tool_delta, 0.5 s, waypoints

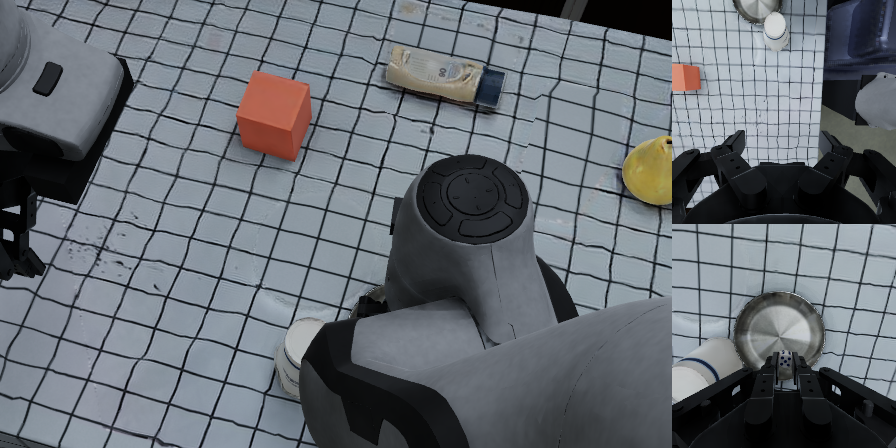R 82 774 232, 0 100 2, 99 1 -15, 15. L -213 555 268, 0 100 -3, -26 -3 -96, 85. Camera 844, 0 91 42, 100 0 0

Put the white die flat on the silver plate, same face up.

R511491532500498516485
